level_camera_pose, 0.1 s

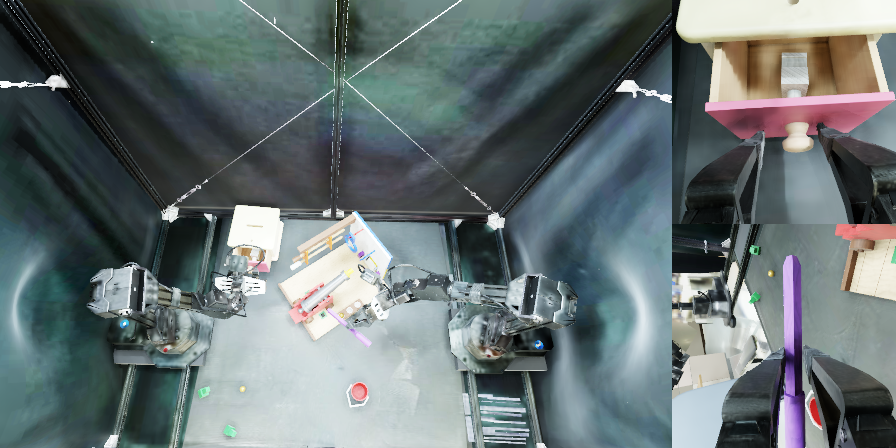R 65 1085 218, -83 46 -33, 33 86 39, 13. L -259 1187 412, 5 64 77, 100 1 -7, 40. Camera 1248, 2 90 44, 100 -2 0
R516771304417546467533586539013 L435797353505564577600501493040

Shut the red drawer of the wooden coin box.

R516771304417546467533586539000 L437796360506564577600499493041
